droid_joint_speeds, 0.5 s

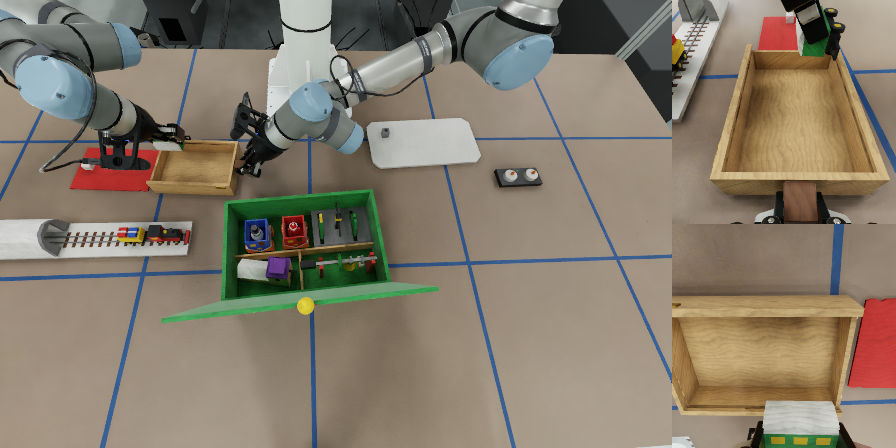R joints 41 -82 115 -104 139 52, 291 -353 112, -45 3 -89, -7 -100 0, 60. L joints -18 -144 -62 -149 -110 5, 321 -185 37, -5 -64 -76, -100 7 0, 27. Camera 804 7 707, -41 7 -91, 6 100 5

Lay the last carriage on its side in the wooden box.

[0.00, 0.01, -0.03, -0.01, 0.05, -0.02, 0.76, 0.00, 0.00, 0.00, 0.00, 0.00, 0.00, 1.00]
